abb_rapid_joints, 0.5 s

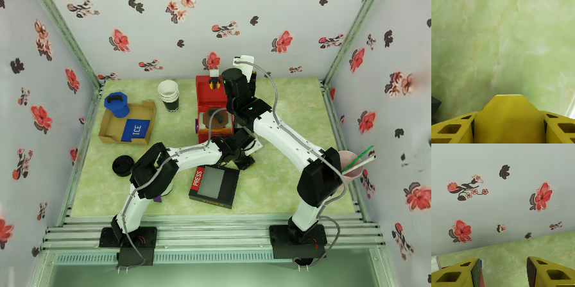R joints 36 99 91 -10 46 14, 475 -110 354, 96 -19 -22, -20 -98 -1, 36. L joints -56 124 89 -22 1 4, 298 -141 56, 29 -46 -84, -87 -50 -2, 43. Camera -158 -15 985, 49 0 -87, -1 -100 -1
T_ROB_R: MoveAbsJ [35.7,99.3,91.5,-10.2,46.2,13.6], vmax, fine, tool0;
T_ROB_R: g_MoveTo 35.5;
T_ROB_L: MoveAbsJ [-55.7,123.6,89.2,-21.8,1.2,4.3], vmax, fine, tool0;
T_ROB_L: g_MoveTo 43.4;

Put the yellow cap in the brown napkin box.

T_ROB_R: MoveAbsJ [36.2,99.3,92.4,-13.5,45.5,14.5], vmax, fine, tool0;
T_ROB_R: g_MoveTo 52.3;
T_ROB_L: MoveAbsJ [-57.5,104.6,74.0,-23.5,-6.3,-0.4], vmax, fine, tool0;
T_ROB_L: g_MoveTo 0.0;
